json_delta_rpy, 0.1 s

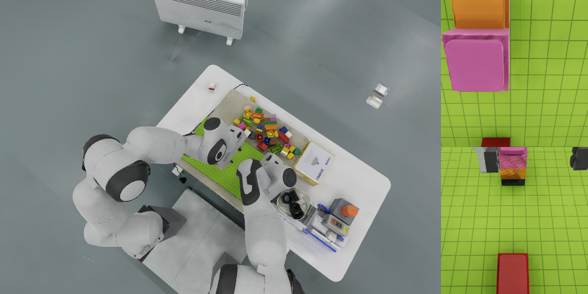R 504 2 141, -2 41 -91, 100 4 -1, 60. L 515 118 136, 4 -43 -90, 100 6 2, 62. Camera 257 8 1267, 21 16 -96, 61 -79 0

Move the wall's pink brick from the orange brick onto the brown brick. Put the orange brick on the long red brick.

{"right": {"position": {"x": -0.7, "y": 20.7, "z": 2.8}, "grip": 0.80}, "left": {"position": {"x": -0.6, "y": 19.7, "z": -1.5}, "rotation": {"roll": 0.4, "pitch": 0.0, "yaw": 0.0}, "grip": 0.79}}
